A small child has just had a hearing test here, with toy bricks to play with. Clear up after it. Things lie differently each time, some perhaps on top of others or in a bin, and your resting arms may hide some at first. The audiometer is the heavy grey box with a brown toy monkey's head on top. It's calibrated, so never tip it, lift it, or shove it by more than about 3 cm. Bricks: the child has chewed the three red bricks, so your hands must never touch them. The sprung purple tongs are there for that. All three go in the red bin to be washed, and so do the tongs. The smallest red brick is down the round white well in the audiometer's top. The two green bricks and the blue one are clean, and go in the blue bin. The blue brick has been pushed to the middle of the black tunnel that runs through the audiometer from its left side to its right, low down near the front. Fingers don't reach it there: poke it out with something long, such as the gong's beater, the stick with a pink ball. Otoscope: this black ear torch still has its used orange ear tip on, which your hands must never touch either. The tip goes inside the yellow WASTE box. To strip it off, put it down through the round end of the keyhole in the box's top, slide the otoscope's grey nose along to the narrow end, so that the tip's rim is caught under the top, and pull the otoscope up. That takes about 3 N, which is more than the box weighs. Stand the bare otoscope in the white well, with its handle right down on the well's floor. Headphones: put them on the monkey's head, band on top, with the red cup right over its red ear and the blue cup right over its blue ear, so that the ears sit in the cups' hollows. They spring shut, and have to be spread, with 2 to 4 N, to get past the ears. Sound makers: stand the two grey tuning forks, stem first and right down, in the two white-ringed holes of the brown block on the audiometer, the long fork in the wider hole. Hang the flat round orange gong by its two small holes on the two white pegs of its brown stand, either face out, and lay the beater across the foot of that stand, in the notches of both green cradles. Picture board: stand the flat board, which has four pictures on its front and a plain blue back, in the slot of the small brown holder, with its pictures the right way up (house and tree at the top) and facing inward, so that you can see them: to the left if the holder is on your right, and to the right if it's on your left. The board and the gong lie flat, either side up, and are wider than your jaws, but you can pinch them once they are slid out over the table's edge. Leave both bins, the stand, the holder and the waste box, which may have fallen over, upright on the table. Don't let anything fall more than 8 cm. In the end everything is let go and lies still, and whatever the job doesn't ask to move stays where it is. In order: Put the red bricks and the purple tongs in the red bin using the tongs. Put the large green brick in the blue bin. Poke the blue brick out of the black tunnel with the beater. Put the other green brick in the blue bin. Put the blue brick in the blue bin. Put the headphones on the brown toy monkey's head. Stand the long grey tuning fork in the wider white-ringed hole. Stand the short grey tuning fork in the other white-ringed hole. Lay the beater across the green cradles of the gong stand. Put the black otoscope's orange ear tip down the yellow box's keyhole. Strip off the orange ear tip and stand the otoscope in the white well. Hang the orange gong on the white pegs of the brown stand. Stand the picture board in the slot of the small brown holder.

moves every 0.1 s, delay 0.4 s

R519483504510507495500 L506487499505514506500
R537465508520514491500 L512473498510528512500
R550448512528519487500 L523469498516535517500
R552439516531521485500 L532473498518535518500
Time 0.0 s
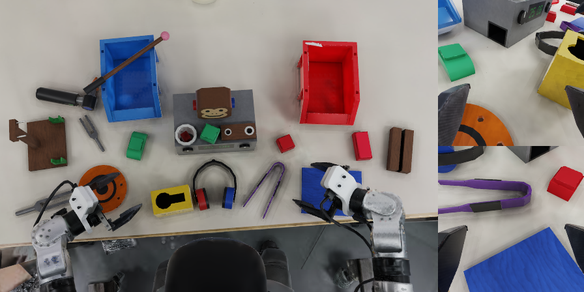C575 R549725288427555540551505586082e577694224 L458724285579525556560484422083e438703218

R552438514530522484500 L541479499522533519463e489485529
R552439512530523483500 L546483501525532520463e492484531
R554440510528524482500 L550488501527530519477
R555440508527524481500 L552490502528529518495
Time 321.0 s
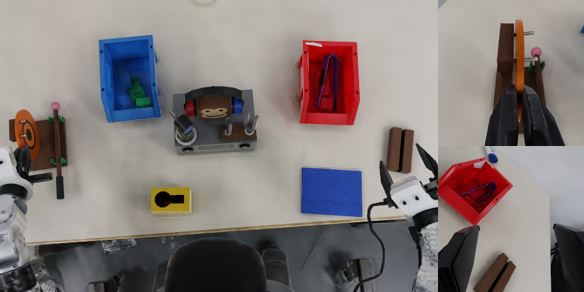C575 R586688295483526595574440530062e579685208 L407709304487549586599499515006e428690224

L502503500
L501502500
hold
L502496491
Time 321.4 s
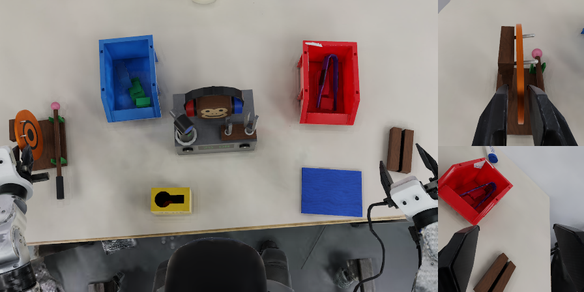C575 R586688295483526595574440530062e579685208 L407709305487549586599499516016e428690224

L503492484
L503488482
L502487490
L501490492
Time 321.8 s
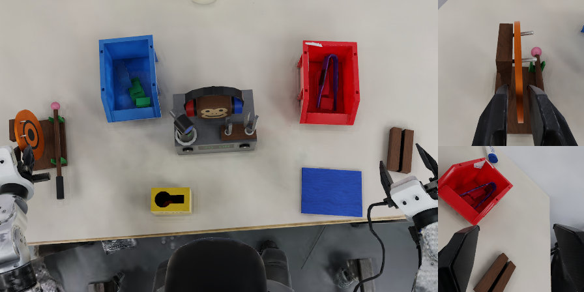C575 R586688295483526595574440530062e579685208 L407710304487550586599499515016e428690223

L500492491
L500493490
L500493492
L500493492
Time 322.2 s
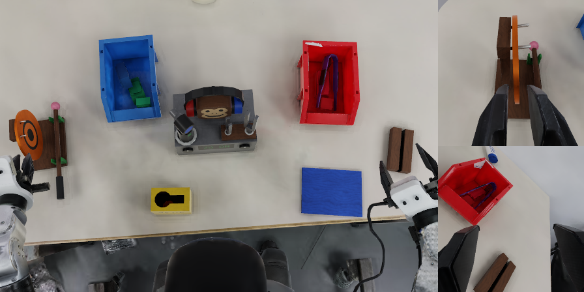C575 R586688295483526595574440530062e579685208 L408707299487550586599500515016e428689219

L500494492
L500494492
L500496494
L499498496
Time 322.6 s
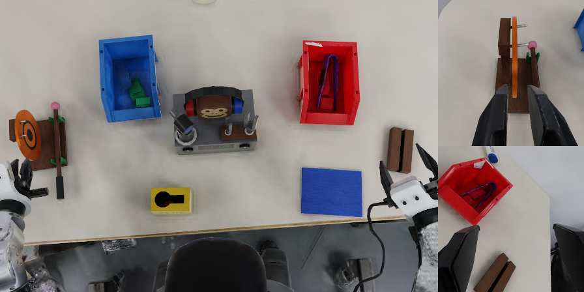C575 R586688295483526595574440530062e579685208 L409705296487550586599499515016e428689217

L499499498
L498500498
L498500498
L498500498
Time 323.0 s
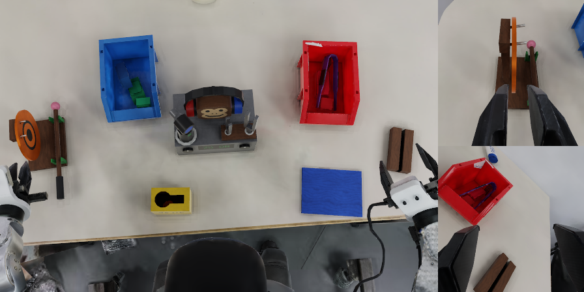C575 R586688295483526595574440530062e579685208 L409704294487550586599499515016e428688215

hold
hold
hold
hold
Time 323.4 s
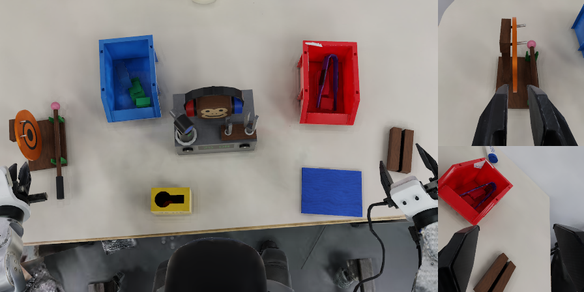C575 R586688295483526595574440530062e579685208 L409703294487549586599499515016e428688215

hold
hold
hold
hold
hold
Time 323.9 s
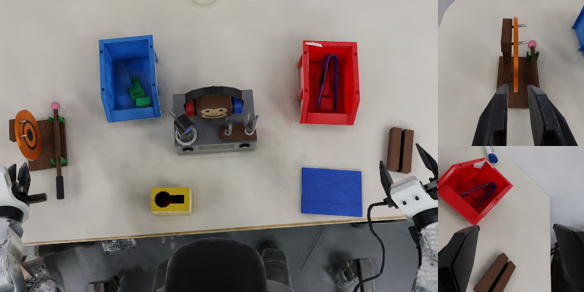C575 R586688295483526595574440530062e579685208 L409703294487549586599499515016e428688214

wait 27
R497511501493490492500 L512485500507510500500
R495523502485479484500 L524470499515519499500
R494533502480473479506 L532459499520525500500
R495537499478472479507 L534453499522526500500
R495538497477472479500 L522469499514517501500
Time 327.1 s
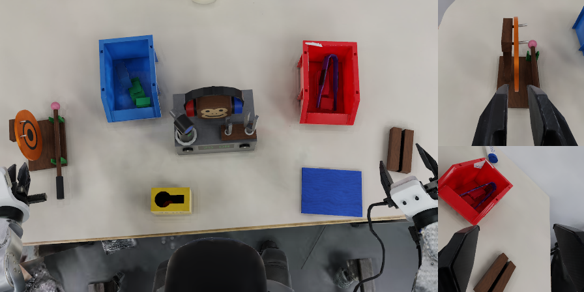C575 R585688295482527594573439532062e579684209 L409703294488549586599498514016e429688214

R496537496477472478500 L510485499507508501500
R497538494476473477500 L503497500
R497539492476473477500
R498539490476473476500
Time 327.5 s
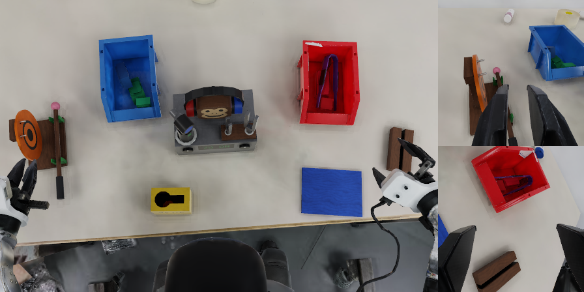C575 R583697296464553577541435564068e583679218 L419691293514529595599496487016e429688210

R500541487475473475500
R501538487475472474500
R502537486475472474500
R503534486477472474500e486500534
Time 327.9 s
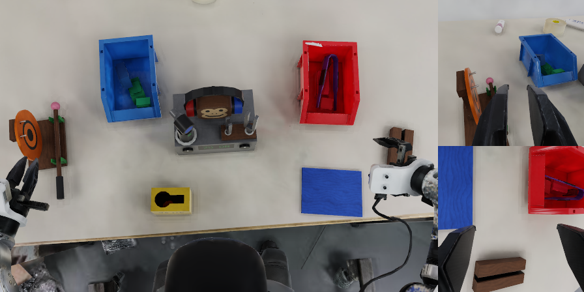C575 R579707297461579548498447585069e584675233 L421689293518526595598497482016e430688210

R504531487478471474500e485498532
R504520490484481482500
R504512492491491491500
R505504495496498497500
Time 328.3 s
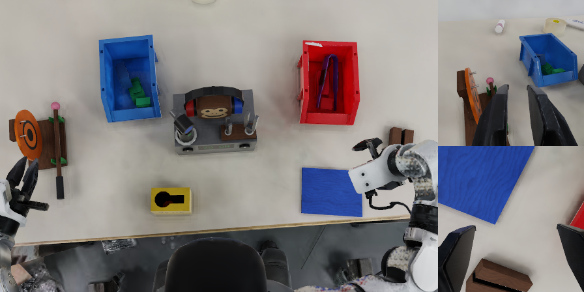C575 R577718295476596514456476586069e581677246 L421689293518526595598498482016e430688210

hold
hold
hold
hold
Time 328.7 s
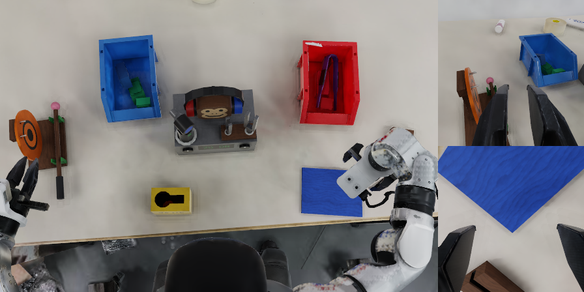C575 R578725293493600495436499577069e577676253 L421689293518526595598497482016e430688210

hold
hold
hold
R499511501501500500500
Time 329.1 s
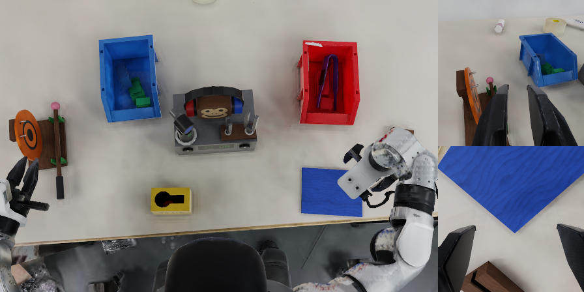C575 R578725292494600494436500577069e577676253 L421689293518526595598497482016e430688210

R499523501
R501526500
R503521498
R504512498
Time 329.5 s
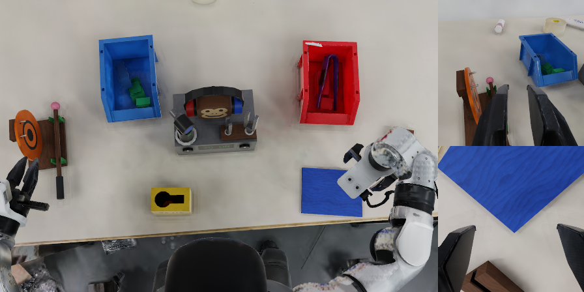C575 R578725293494600494436500577069e577676253 L421689293518526595598497482016e430688210

R503506498
R498503494e506496492
R493503490
R485503484
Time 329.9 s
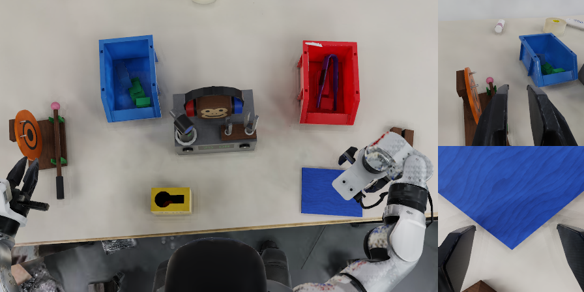C575 R578732293494600496436499577069e575679254 L421689293518526595598497482016e430688210

R480503481
R477503479
R476503480
R478503482
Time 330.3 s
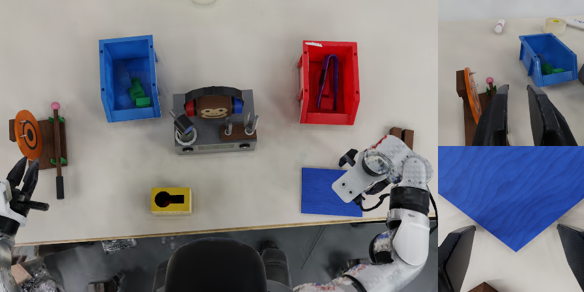C575 R578733292495600497436499577069e577678252 L421689293518526595598497482016e430688210

R481503484e505490489
R483503485e504490491
R486503484
R490503489
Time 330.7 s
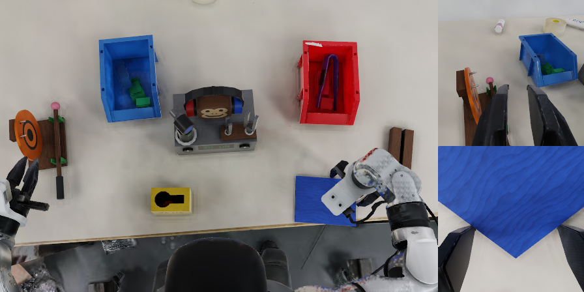C575 R572733285496600496436500577069e581676245 L421689293518526595598497482016e430688210

R495502493
R498502496
R499502496
R502493499
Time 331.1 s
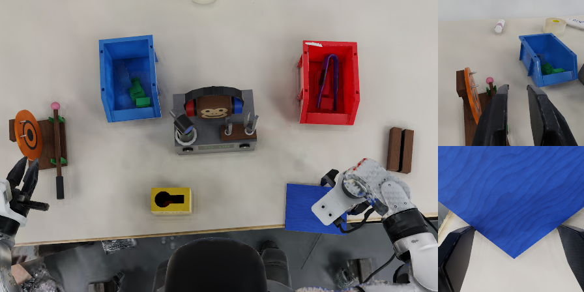C575 R567733281495600497436499577069e583673242 L421689293518526595598497482016e430688210

R505485502
R504473503
R503465505
R500473504
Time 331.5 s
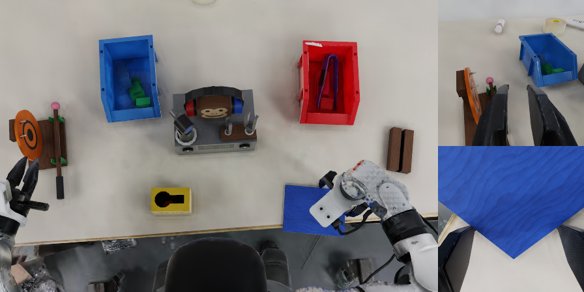C575 R566733281494600496436499577069e583672241 L421689293518526595598497482016e430688210

R497486504
R498494504
R500495504
R500496504
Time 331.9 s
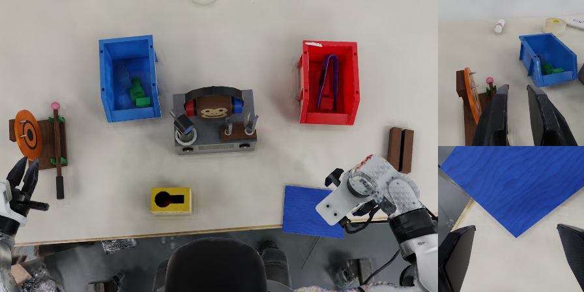C575 R568725280495600494436502577069e583669241 L421689293518526595598497482016e430688210

R500496504
R501497503
R501498502
hold
